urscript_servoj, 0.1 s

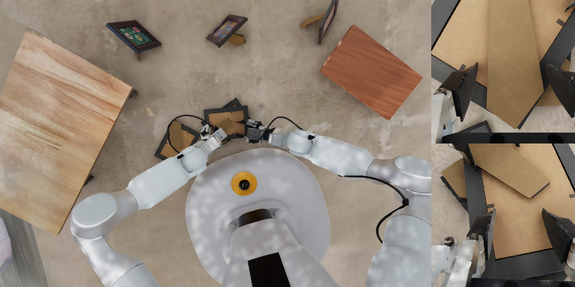R joints -44 50 -50 75 26 9 -6, 278 -42 41, 31 69 -66, 91 -42 -1, 47. L joints 3 -61 96 -86 -65 21 -11, 289 46 43, 10 -31 -95, -94 -33 1, 67. Camera 467 -19 1162, -20 8 -98, -31 -95 -1
servoj([-0.7660, 0.8660, -0.8736, 1.3009, 0.4530, 0.1519, -0.1011]) # right
rq_move(131) # right
servoj([0.0493, -1.0569, 1.6747, -1.4933, -1.1283, 0.3602, -0.1874]) # left
rq_move(77) # left

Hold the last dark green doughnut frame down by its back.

servoj([-0.7678, 0.8687, -0.8784, 1.2937, 0.4483, 0.1476, -0.1012]) # right
rq_move(134) # right
servoj([0.0496, -1.0570, 1.6786, -1.4962, -1.1325, 0.3683, -0.1924]) # left
rq_move(73) # left
